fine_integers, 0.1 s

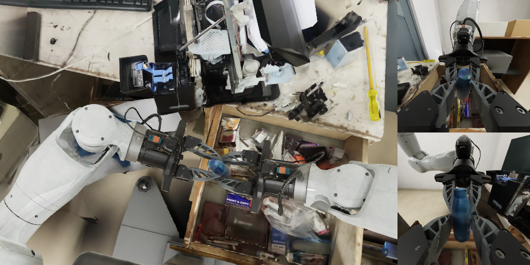R 262 -33 100, 0 94 -34, 100 -1 0, 33. L 260 -19 120, 0 -96 -29, -100 0 0, 25. Camera 113 -19 786, 30 8 -95, 24 -97 0
26192,-3277,9967,-14678,-14554,-10232,3269,26020,-1870,11965,14260,-14193,10565,2511

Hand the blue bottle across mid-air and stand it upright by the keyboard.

26228,-4166,10242,-14652,-14621,-10299,5548,25985,-988,12325,14258,-14194,10571,57
